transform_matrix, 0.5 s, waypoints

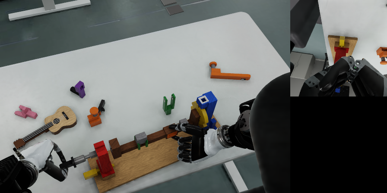R 377 -5 95, 82 57 -7, -9 0 -100, 27, tips -46 122 179, -52 173 196, -52 124 145, -72 130 134, -91 136 124. L 334 282 130, 0 -68 -73, 98 14 -13, 11, tips 52 118 185, 55 166 195, 55 125 144, 76 130 135, 96 133 126. Camera -14 172 858, 56 -15 -82, -26 -97 0
right matrix: 0.564 -0.087 0.821 0.377 -0.824 -0.004 0.566 -0.005 -0.045 -0.996 -0.074 0.095; gripper: 0.027; thumb: -0.046 0.122 0.179; index: -0.052 0.173 0.196; middle: -0.052 0.124 0.145; ring: -0.072 0.130 0.134; little: -0.091 0.136 0.124
left matrix: -0.193 0.981 0.001 0.334 0.715 0.142 -0.685 0.282 -0.672 -0.132 -0.729 0.130; gripper: 0.011; thumb: 0.052 0.118 0.185; index: 0.055 0.166 0.195; middle: 0.055 0.125 0.144; ring: 0.076 0.130 0.135; little: 0.096 0.133 0.126

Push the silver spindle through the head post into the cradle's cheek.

right gripper: 0.000
left matrix: -0.190 0.982 -0.008 0.334 0.713 0.132 -0.689 0.269 -0.675 -0.137 -0.725 0.130; gripper: 0.000
